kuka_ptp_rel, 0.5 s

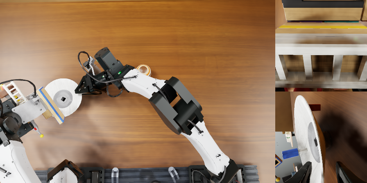R joints 44 143 100 -3 -52 49, 315 248 45, -25 86 -45, 13 -43 -89, 31. L joints 40 57 55 -57 1 94, 192 404 195, 40 29 -87, -72 -49 -50, 63. Camera 33 30 903, 31 0 -95, -2 -100 0

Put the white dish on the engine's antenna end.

R: PTP_REL {A1 -0.03, A2 -0.09, A3 -0.13, A4 0.00, A5 0.03, A6 0.00}
R: GRIP(30.8)
L: GRIP(52.5)
